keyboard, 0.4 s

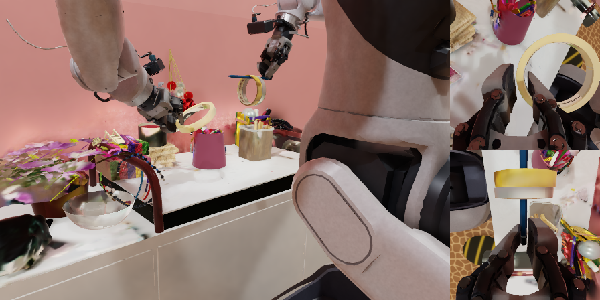R 119 21 998, -36 89 -28, -63 -1 78, 7. L -107 125 797, 43 52 73, 89 -40 -24, 13. Camera 279, 0 24 97, 100 -1 0

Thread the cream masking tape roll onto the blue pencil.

R> x7 L> d12 r42 w41 i9 q1 l13 x13
